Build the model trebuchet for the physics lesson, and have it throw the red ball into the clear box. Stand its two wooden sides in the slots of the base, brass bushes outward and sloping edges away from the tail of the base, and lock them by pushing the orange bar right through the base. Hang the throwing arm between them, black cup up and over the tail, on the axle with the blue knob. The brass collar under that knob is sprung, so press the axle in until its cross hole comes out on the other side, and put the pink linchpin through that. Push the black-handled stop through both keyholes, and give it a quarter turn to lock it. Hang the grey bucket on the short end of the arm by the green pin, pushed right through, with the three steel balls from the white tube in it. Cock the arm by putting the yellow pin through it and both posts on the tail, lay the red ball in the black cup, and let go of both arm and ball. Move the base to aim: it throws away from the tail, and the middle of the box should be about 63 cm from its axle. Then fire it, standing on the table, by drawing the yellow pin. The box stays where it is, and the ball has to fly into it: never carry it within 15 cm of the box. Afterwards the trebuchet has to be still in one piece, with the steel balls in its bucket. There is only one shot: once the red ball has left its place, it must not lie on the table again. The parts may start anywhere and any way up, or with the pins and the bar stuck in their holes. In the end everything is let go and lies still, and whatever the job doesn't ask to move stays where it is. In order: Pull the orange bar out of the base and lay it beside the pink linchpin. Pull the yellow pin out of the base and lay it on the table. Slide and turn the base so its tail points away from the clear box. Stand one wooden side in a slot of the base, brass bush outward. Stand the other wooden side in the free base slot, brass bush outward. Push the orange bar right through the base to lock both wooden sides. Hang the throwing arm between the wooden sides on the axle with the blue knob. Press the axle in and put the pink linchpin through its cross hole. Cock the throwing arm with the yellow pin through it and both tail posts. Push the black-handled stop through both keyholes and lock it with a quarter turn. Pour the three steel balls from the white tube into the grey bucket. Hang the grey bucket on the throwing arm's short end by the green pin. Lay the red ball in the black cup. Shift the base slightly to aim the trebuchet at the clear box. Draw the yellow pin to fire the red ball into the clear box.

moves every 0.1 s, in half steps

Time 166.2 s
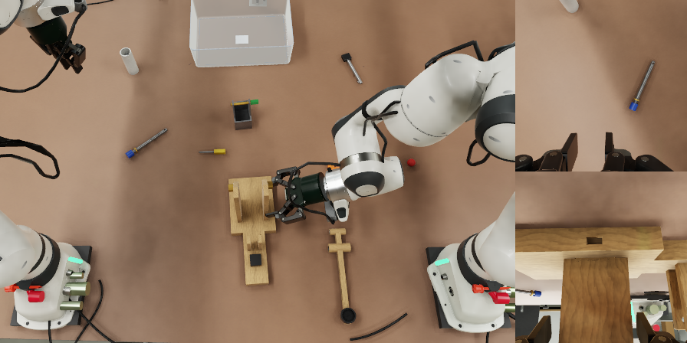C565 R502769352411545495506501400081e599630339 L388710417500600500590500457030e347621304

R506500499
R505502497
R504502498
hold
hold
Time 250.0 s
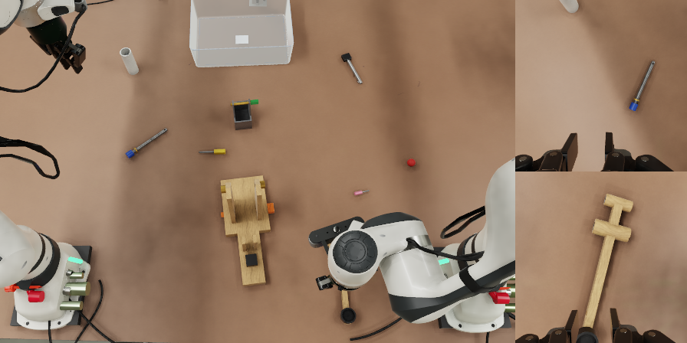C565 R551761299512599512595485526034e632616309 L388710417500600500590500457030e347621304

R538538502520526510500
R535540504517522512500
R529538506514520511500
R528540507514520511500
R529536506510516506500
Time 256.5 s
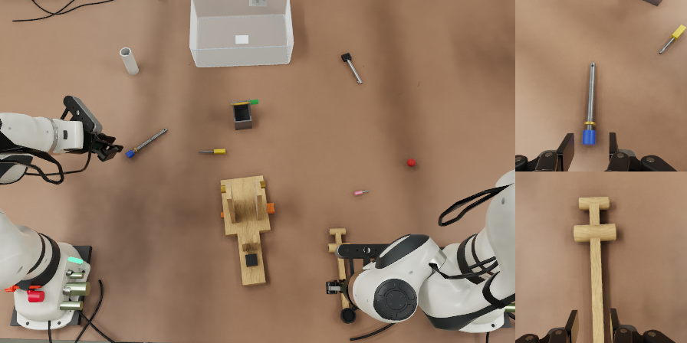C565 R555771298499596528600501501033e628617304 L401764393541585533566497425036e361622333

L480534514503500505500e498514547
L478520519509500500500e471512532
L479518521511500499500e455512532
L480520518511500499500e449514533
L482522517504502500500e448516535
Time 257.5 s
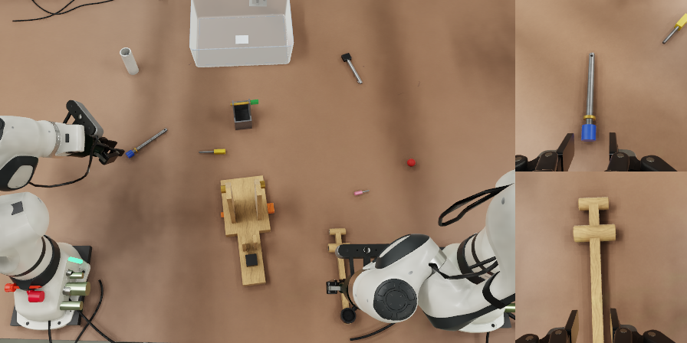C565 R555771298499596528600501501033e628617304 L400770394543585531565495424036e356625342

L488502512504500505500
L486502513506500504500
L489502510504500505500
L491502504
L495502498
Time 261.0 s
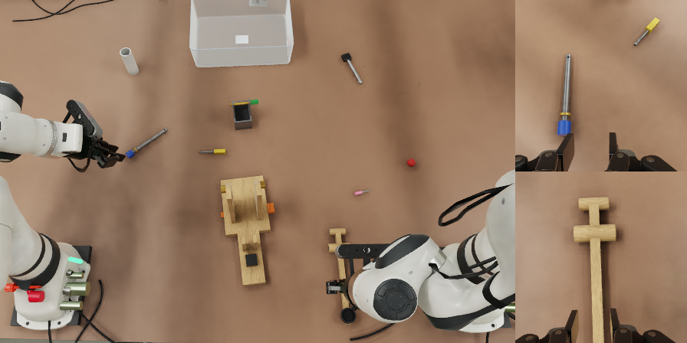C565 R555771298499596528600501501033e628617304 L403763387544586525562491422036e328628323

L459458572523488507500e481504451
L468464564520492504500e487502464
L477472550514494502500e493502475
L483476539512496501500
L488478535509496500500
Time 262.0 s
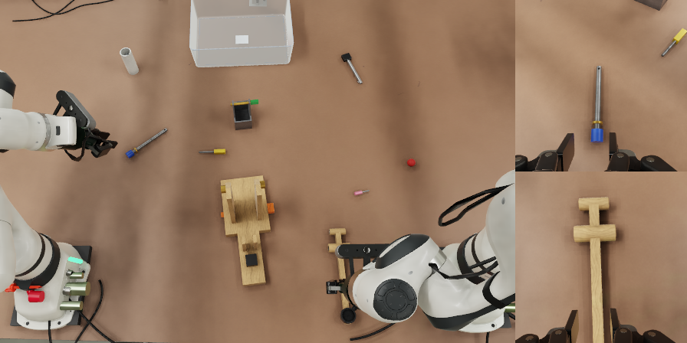C565 R555771298499596528600501501033e628617304 L398758395540585535566500425036e325629317

L498494510
hold
L505500496
L504500494
L502500495
L502500495
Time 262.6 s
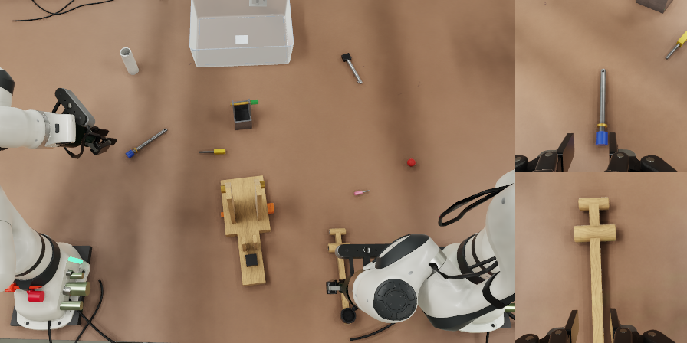C565 R555771298499596528600501501033e628617304 L398757396540584536566500425036e325629317

L502502495
L501502497
L501502497
L499502498
L499504498
L499504498
L499512498
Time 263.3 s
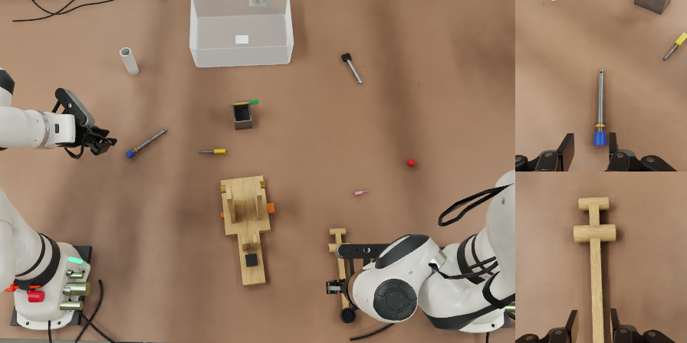C565 R555771298499596528600501501033e628617304 L399757395541584535566500425036e325629318

L499520498
L499540498
L499550503
L506542508
L511534510505500496500
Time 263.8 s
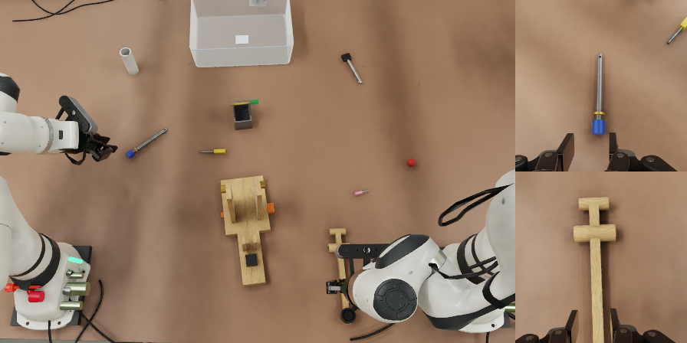C565 R555771298499596528600501501033e628617304 L397765394539586533566499425036e319633322

L514528511505500496500
L514526511505500496500e435556522
L513524509e448550520
L513522509
L513518509
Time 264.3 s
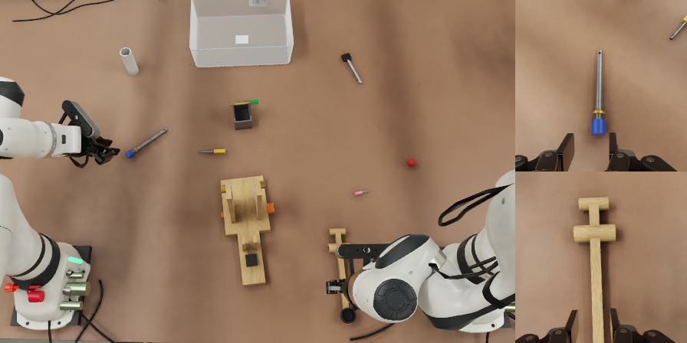C565 R555771298499596528600501501033e628617304 L397769394540585534565500424036e311640325

L512518507
L511518506
L511520506
L513516505
L513510505e479524512
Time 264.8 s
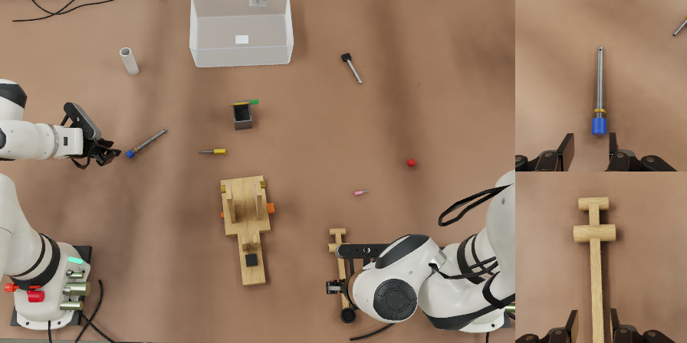C565 R555771298499596528600501501033e628617304 L397772395540585534565500424036e308643326

L513506505e485518509
L512506503
L512506503
L512506501
L510504502
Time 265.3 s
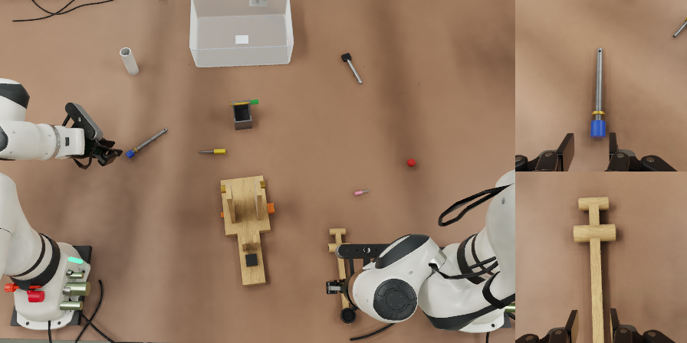C565 R555771298499596528600501501033e628617304 L398772395540585535565500424036e308644327

L507502501
hold
hold
hold
hold
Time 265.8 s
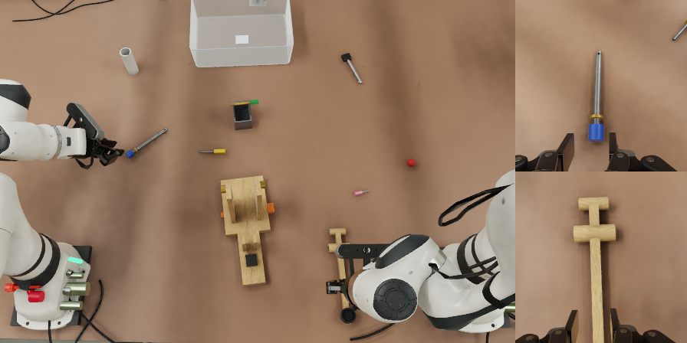C565 R555771298499596528600501501033e628617304 L399772395541584535566499425036e306646328

hold
hold
L501512502
L505524506
L512544512
L521550517
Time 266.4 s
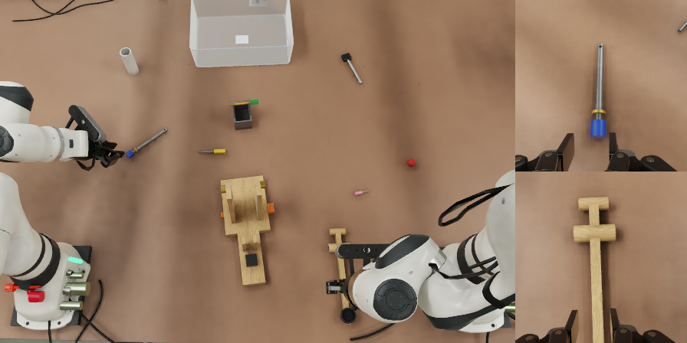C565 R555771298499596528600501501033e628617304 L398776396539585535566501425036e305647329

L526550519
L528540518
L525532515
L521526512
L516522510
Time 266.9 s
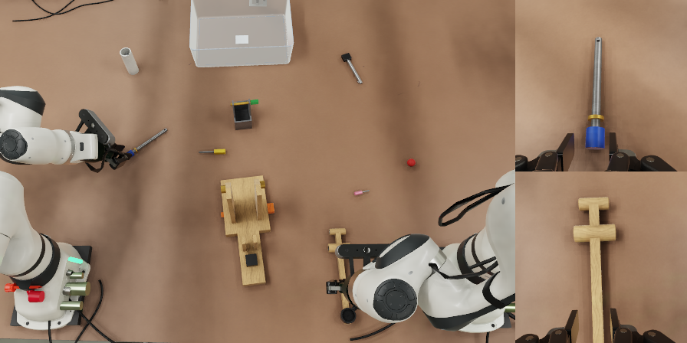C565 R555771298499596528600501501033e628617304 L401784398540585535566500425036e299658337

L515520508
L515518508499502498500
L511514506
L511514506
L511514504
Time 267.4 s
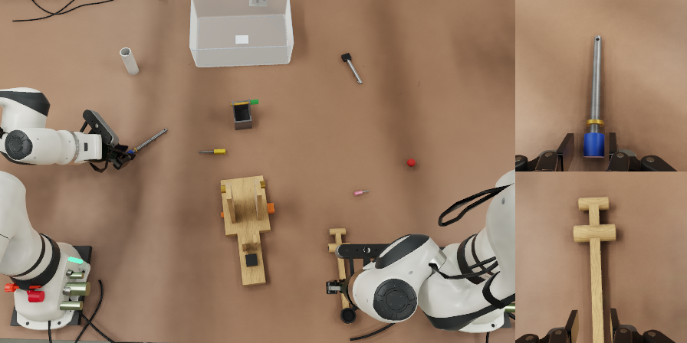C565 R555771298499596528600501501033e628617304 L403787399540585535566500424036e298663340

L508512503e490524507
L507508501e490520502
L506504499
L505502497
L504500498
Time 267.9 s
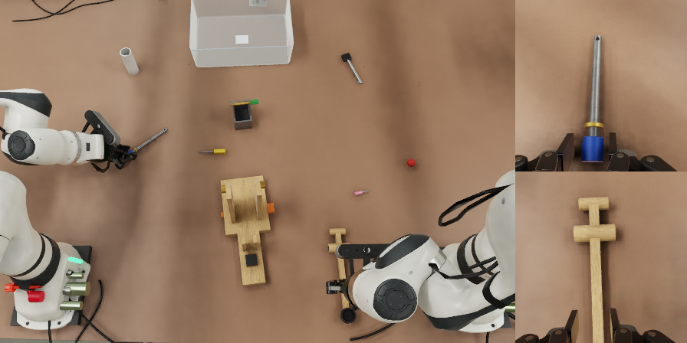C565 R555771298499596528600501501033e628617304 L404788400541584535566499425036e297665341

hold
hold
hold
hold
hold
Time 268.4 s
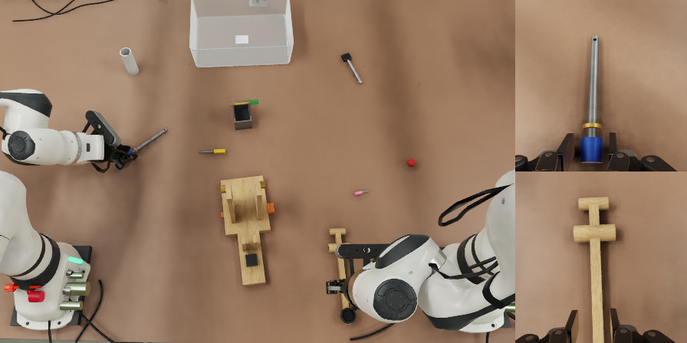C565 R555771298499596528600501501033e628617304 L404788400541584535565500424036e297665341

hold
L499500498500500500464
L499500498500500500464
L499500498500500500468
L499500498500498500478
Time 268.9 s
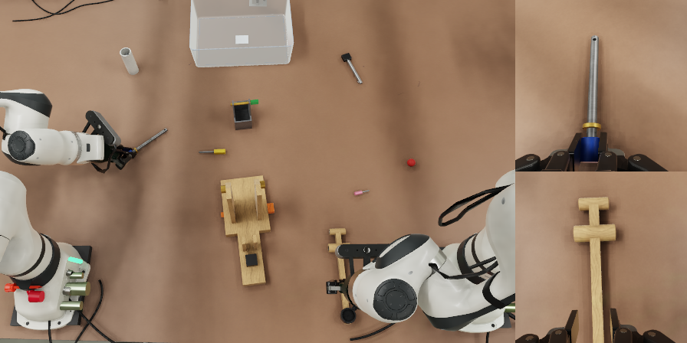C565 R555771298499596528600501501033e628617304 L404788400541584535565500424020e297665341

L499500498500498500480
L499500498500498500480
L499500498500500500480
hold
hold
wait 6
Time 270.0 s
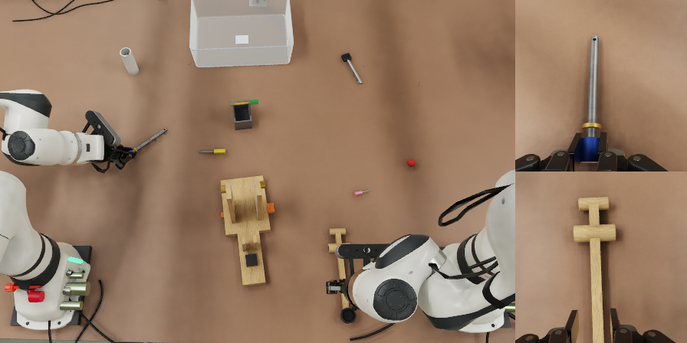C565 R555771298499596528600501501033e628617304 L404788400541584535565500424020e296666341

R501512502
R501526506
R501548511
R498564514
R496572511498500501500
R495568503
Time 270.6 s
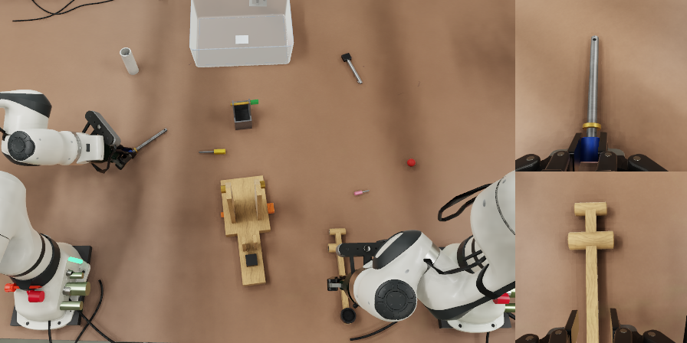C565 R556776302499595531600501502033e623617304 L404788400541584535565500424020e296666341

R491562495
R485552492494500501500
R485546492494502501500
R486542493492502502500
R488540493492502502500
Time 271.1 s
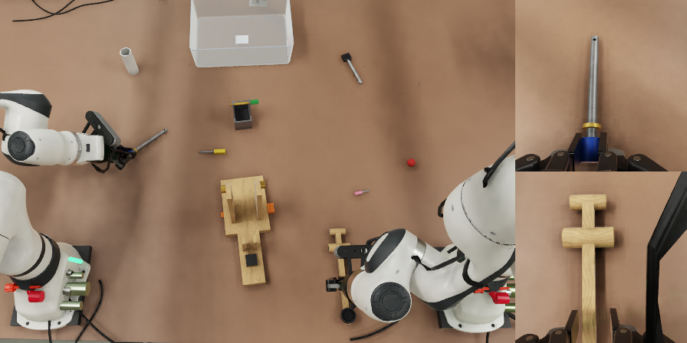C565 R557783303499595531600500503033e612619306 L404788400541584535565500424020e296666340

R489536494492502502500
R490536494492502502500
R490536494492502502500
R489530492492502502500
R491526491492502502500
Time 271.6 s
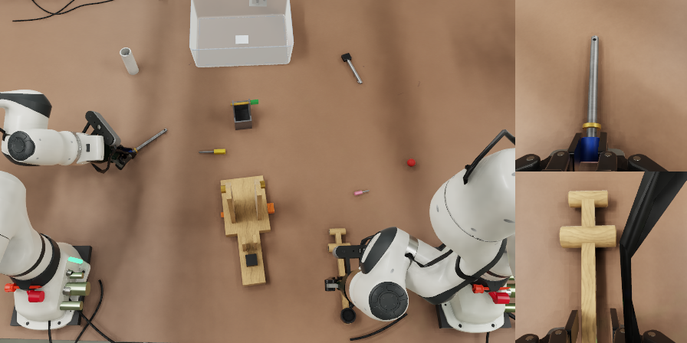C565 R556786304499595531600500503033e607620307 L404788400541584535565500424020e296666340

R490520489492502502500
R490518489492502502500
R491516491492502502500
R493516490492502502500
R495516494494502501500
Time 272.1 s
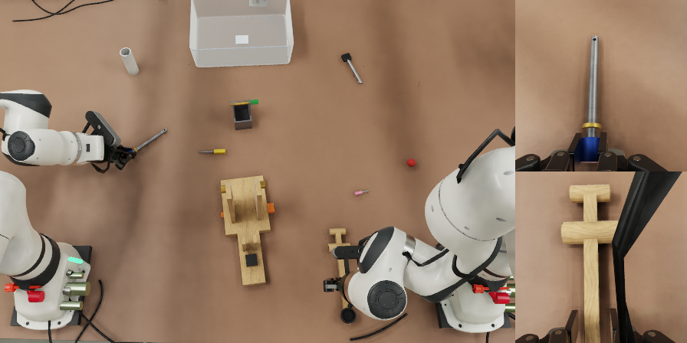C565 R556787303499596529600501503033e605621308 L404788400541584535565500424020e296666340

R496512495
R498508496
hold
hold
hold
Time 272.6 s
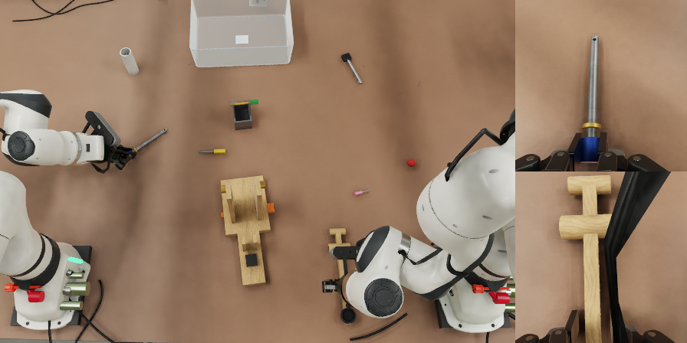C565 R555789302499596528600500502033e602622308 L404788400541584535565500424020e296666340

R500496500
R500496500
R500496500
R500496500
R500496500
R500496500
R500496500
R500496500501498502466
R501496502501498502466
R501496502500500500469
R503496501500500500478
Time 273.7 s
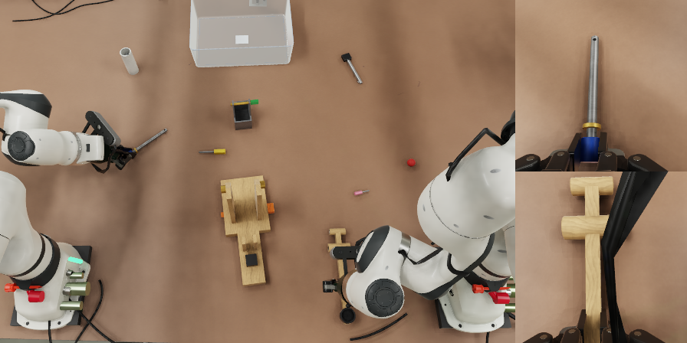C565 R555789302498596528600501502015e602622308 L404788400541584535565500424020e296666340

R503498501500500500485
R504498500500500500485
R503498501500500500485
hold
hold
hold
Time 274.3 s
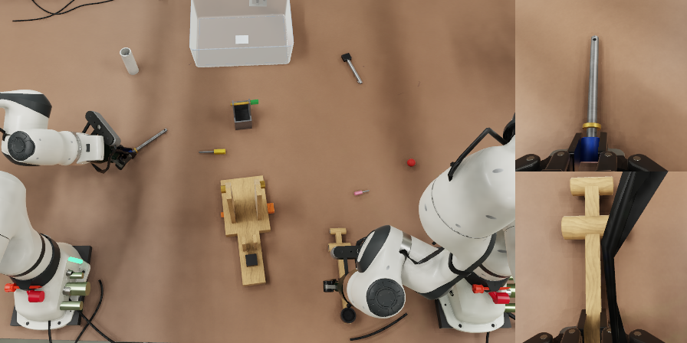C565 R555788302498596528600501502015e603622308 L404788400541584535565500424020e296666340

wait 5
L498494501
L498488501
L500470500
L501452502
L503422501
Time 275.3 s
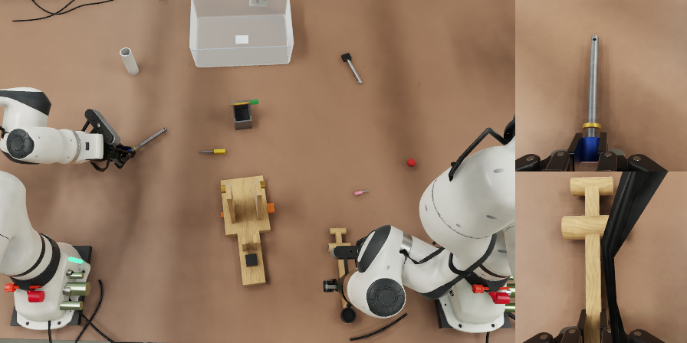C565 R555788302498596528600501502015e603622308 L404787400541585535564500423020e297663340

L499400498
L494380496
L488370493
L482370491
L477376489499498507490
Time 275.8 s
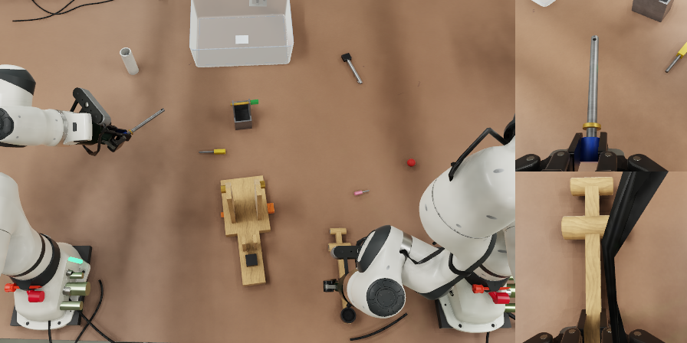C565 R555788302498596528600501502015e603622308 L407761401545582536564498423020e313640329

L474398488498498510490
L473420489495498509490e722382431
L474448492493496508490e673426459
L480460500493494503490e617458476
L483466515496494502490
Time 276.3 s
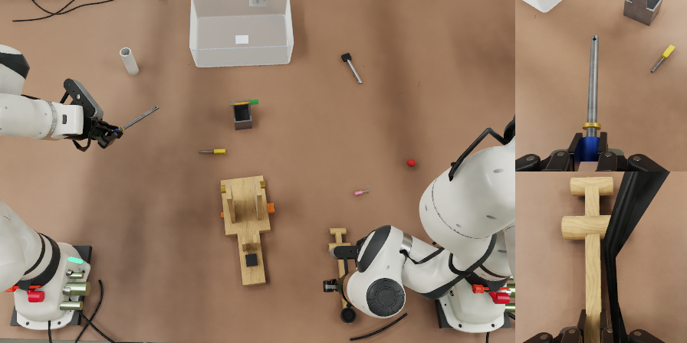C565 R555788302498596528600501503015e603622308 L406751396541585533564499423020e343622318

L483464530
L485460538507496497490
L485458543511498495490
L486456542511498495490
L486454542511498495490
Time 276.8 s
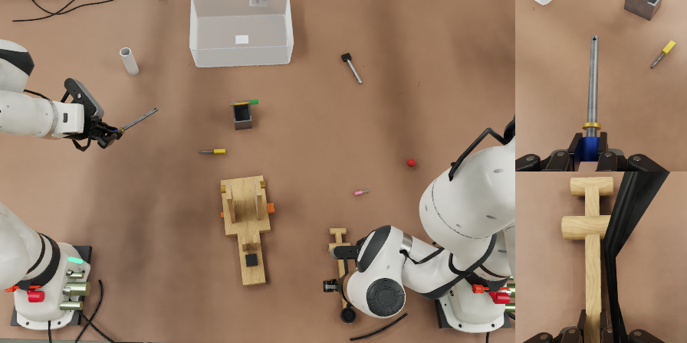C565 R555788302498596528600501503015e603622308 L405750396539587531565498424020e348621318

L488460536511498495490
L496468524509498496490
L502480510505500497490
L504490500
L504498498
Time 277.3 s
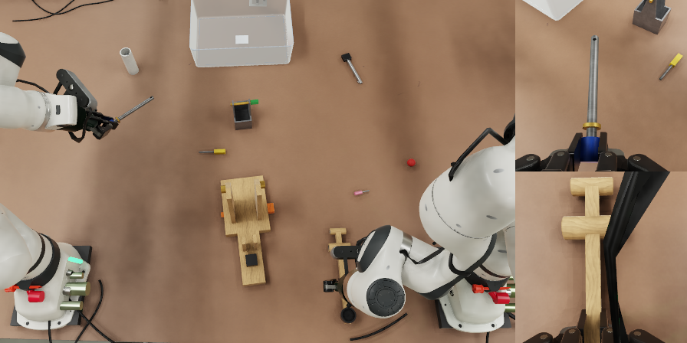C565 R555788302498596528600501503015e603622308 L403745400541584535565500424020e346621316

L503502496
L501506497
L501506497
L499506498
L499506498
L499506498
L499506498
L499506498
L499506498
L498506501e499500503
L500506509501498502490e498500505
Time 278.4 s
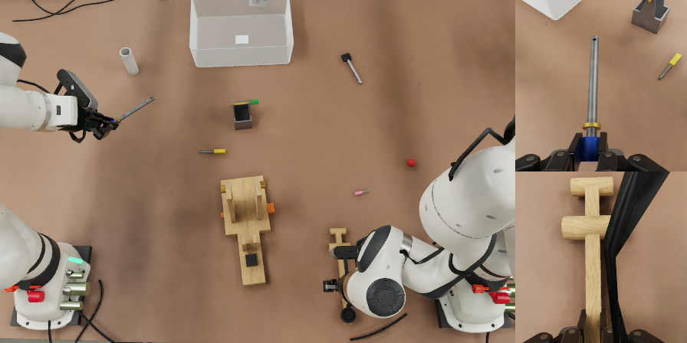C565 R555788302498596528600501503015e603622308 L404746400541585535565500424020e346621316

L499506522504496503490e498502510
L496508539507492506490e498502514
L496508557508490507490e501502522
L491512570510490511490e505502529
L486516582509488515490e510502535
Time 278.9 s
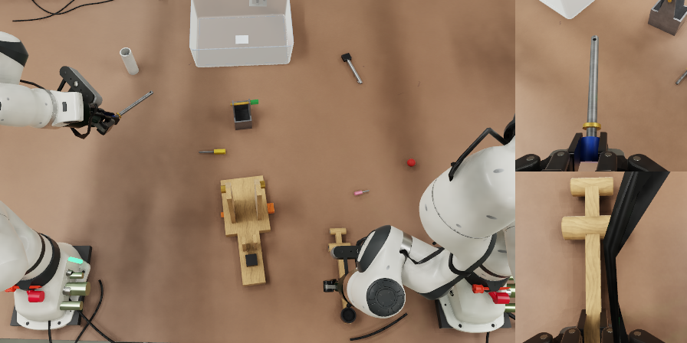C565 R555788302498596528600501503015e603622308 L403748406536585539570504428020e346621319

L475520593509486520490e516502539
L465526600510484526490e520502543
L452532600508484532490e524502546
L440536599505482535490e528502546
L433532598503480539490e539502546
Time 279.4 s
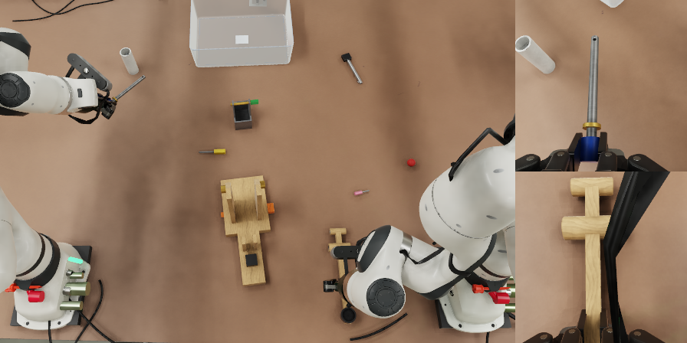C565 R555788302498596528600501503015e603622308 L396752421519587546576517437020e348622325

L420532593499480545490e548500541
L409530583494478549490e555500538
L400524569489478552490e561500531
L393516555484478552490e567498524
L392506538480478551490e571498515
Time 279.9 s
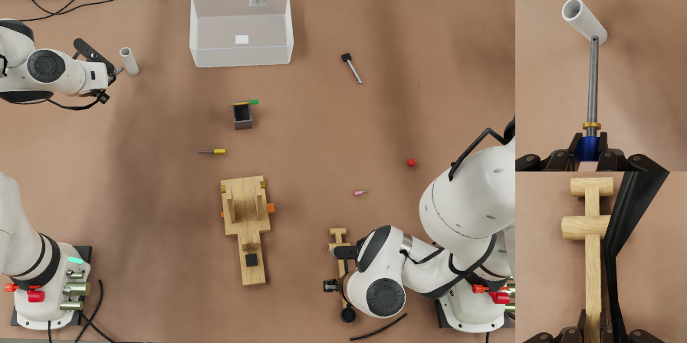C565 R555788302498596528600501503015e603622308 L379758436484589542578537449020e355622332

L394494519476478549490e573496505
L400480498471478547490e575496496
L413468479467478542490e575494485
L429456458462478536490e571494473
L451448439457480527490e567494464
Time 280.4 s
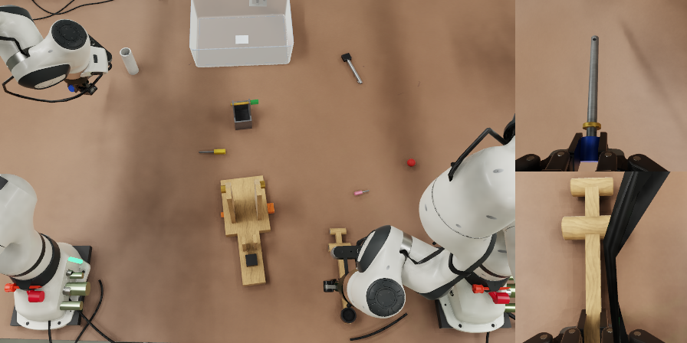C565 R555788302498596528600501503015e603622308 L365754436458588521576547454020e366621332

L476442421453484518490e558492455
L501440404450488506490e549492448
L531438388446492494490e537492443
L561438376445496482490e527492439
L587438366443502469490e515492438
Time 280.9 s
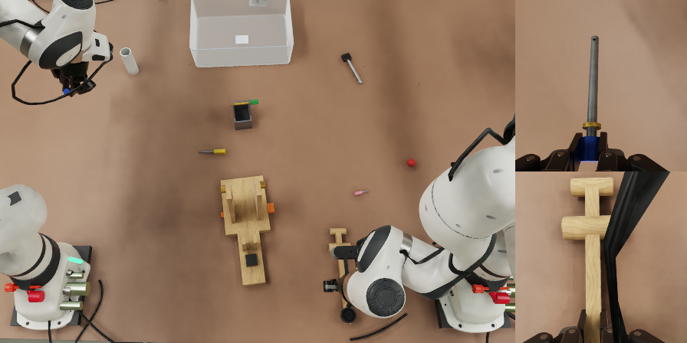C565 R555788302498596528600501503015e603622308 L371742422458591494580534451020e374620323

L611436360443508458490e504494438
L628432354441516450490e492494442
L642426351443522440490e483494446
L652418349444528433490e475496452
L655408350446534428490e469496457
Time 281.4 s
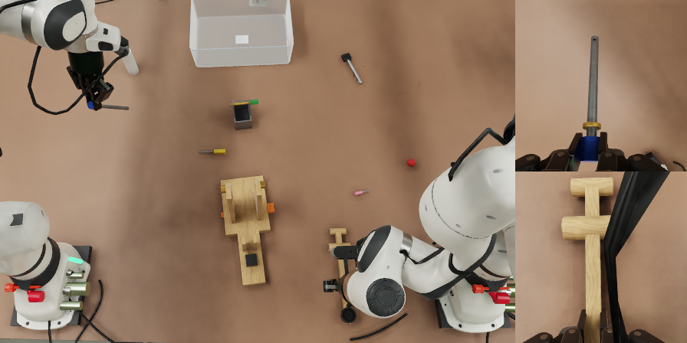C565 R555788302498596528600501503015e603622308 L399727400486594470580492440020e373619312

L651398352450538426490e465498463
L644390355453540425490e461498470
L631384361457542423490e458498476
L617380368462542425490e458500482
L599380376466542428490e458500486
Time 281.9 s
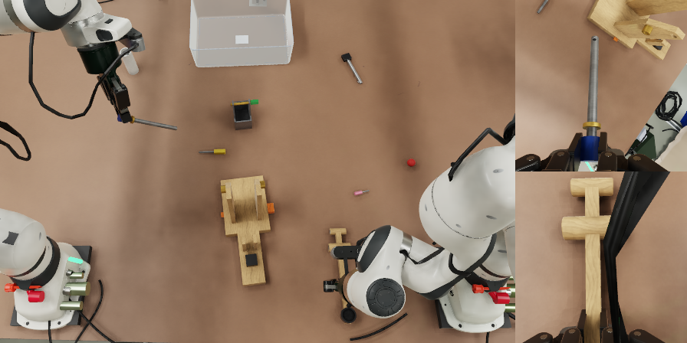C565 R555788302498596528600501503015e603622308 L427705377517584449552448432020e366619306

L581384387469540433490e461500492
L565390399471536438490e464500499
L550402413474532444490e470500503
L537418428478528453490e477500507
L524438442481524460490e482500509
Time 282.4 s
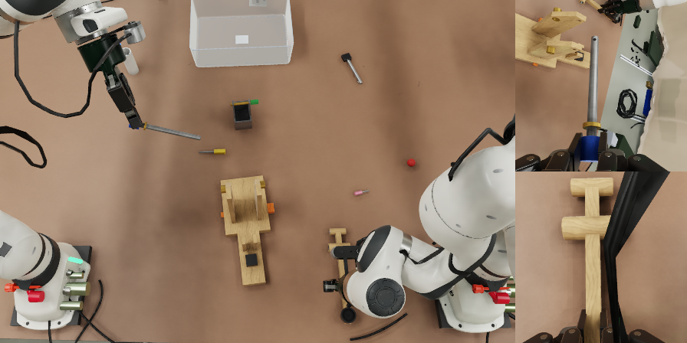C565 R555788302498596528600501503015e603622308 L440686362532570436519429432020e360619303

L512458459485518472490e489500510
L504478471486512480490e496500511
L498488481487510486490
L497494484489508490490
L496496486489506492490
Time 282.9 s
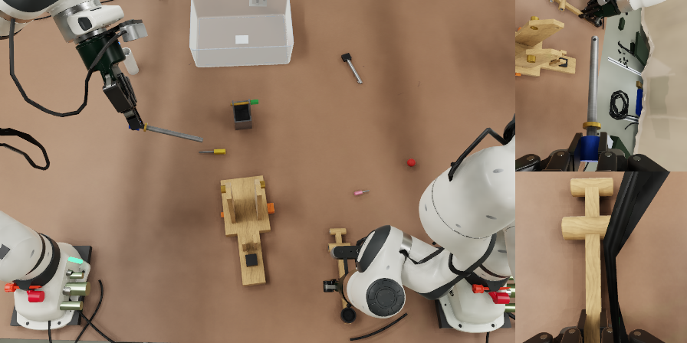C565 R555788302498596528600501503015e603622308 L441682359534566433512427433020e359619303

L498496486489506492490
L498496486489506492490
L498500490492506493490
L498504496493504494490
L501508497
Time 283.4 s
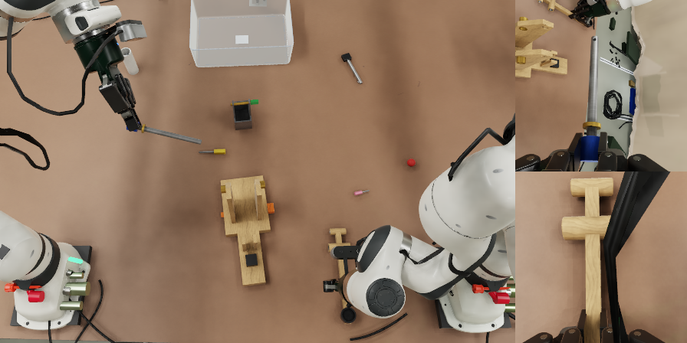C565 R555788302498596528600501503015e603622308 L440681357534563430507424436020e359619304

L502506499
L501504497
hold
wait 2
L499508498
L499518498
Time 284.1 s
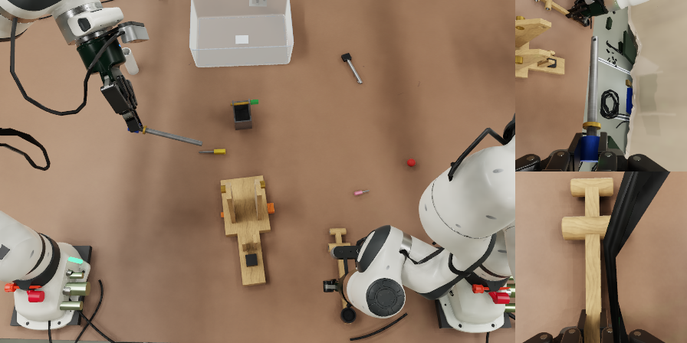C565 R555788302498596528600501503015e603622308 L441682357534561429506423437020e359619305

L499546498
L500570500
L503592505
L503604507
L503606507
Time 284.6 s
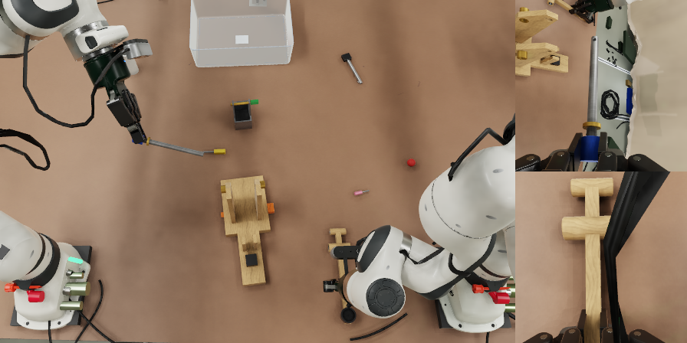C565 R555788302498596528600501503015e603622308 L440692356534560428506422438020e360619306

L503608507
L503608505
L503608505505500502490
L503580505505500502490
L505580506
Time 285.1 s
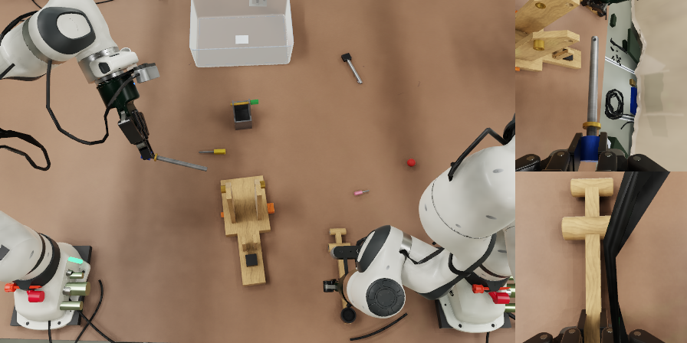C565 R555788302498596528600501503015e603622308 L440711356534560428506422438020e363619312

L505584506507500501490
L507596506507500501490
L506576504
L506580504
L505580506
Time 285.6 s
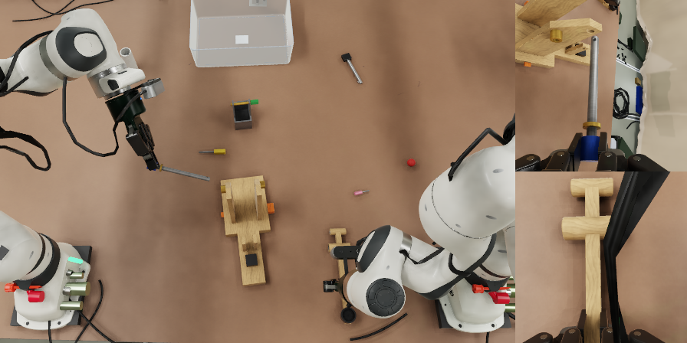C565 R555788302498596528600501503015e603622308 L440725356534561428506422437020e367619317

L506584508
L507572506
L507564506
L507554506
L507548506
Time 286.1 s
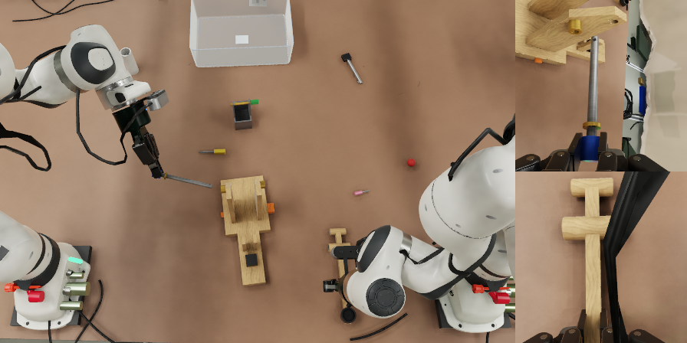C565 R555788302498596528600501503015e603622308 L440736357534561428507422437020e370620323

L505542506
L504536505
L504532505
L504530505
L506530504
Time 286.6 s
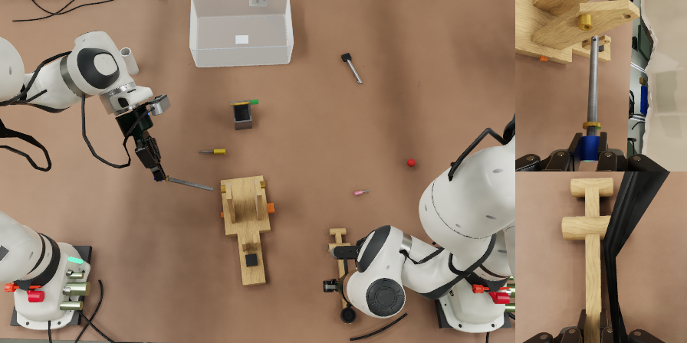C565 R555788302498596528600501503015e603622308 L440741357534561428507422437020e372621326

L506530504
L505526502
L504520503
L504514503
L504510505
